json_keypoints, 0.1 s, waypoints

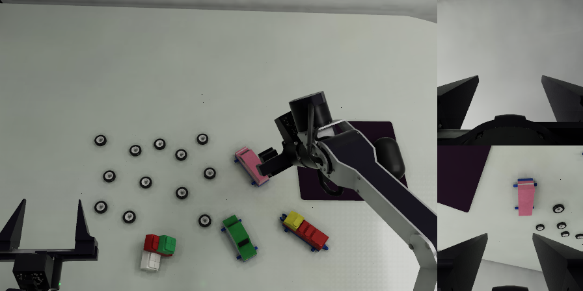R 405 -97 141, 45 25 -86, -53 84 -3, 62. L 238 306 214, 100 8 4, -9 99 13, 88. Camera 23 16 885, 46 2 -89, 5 -100 1
{"right": {"points": [351.5, -127.2, 244.0, 426.8, -131.3, 142.1, 383.2, -62.4, 139.8]}, "left": {"points": [118.6, 296.2, 208.9, 233.3, 359.4, 221.0, 242.8, 252.9, 207.0]}}

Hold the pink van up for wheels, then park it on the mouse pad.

{"right": {"points": [369.2, -106.6, 220.9, 437.2, -110.5, 114.3, 391.8, -44.0, 113.3]}}
